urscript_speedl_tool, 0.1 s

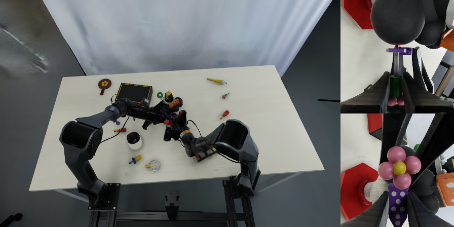R 7 824 485, -37 35 86, 22 -87 44, 19. L -35 799 464, 73 67 14, 58 -71 40, 13. Camera 934, -1 85 53, 100 1 0

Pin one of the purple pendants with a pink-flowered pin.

speedl(in_tool([0.000, 0.000, 0.000, 0.00, 0.00, 0.00]), a=5) # right
rq_move(242) # right
speedl(in_tool([0.004, 0.002, 0.003, 0.00, 0.00, 0.00]), a=5) # left
rq_move(255) # left
